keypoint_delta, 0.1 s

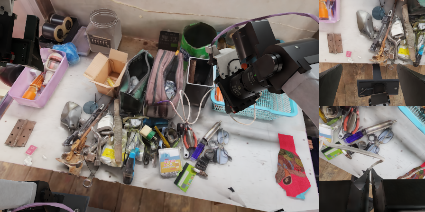R 215 469 267, -12 95 29, 87 -4 49, 2. L -300 357 310, 7 87 48, 99 -1 -13, 87. Camera 726, 4 87 50, 100 -5 0

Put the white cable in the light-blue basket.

R526503534510499507500497506 L500500500500500500500500500
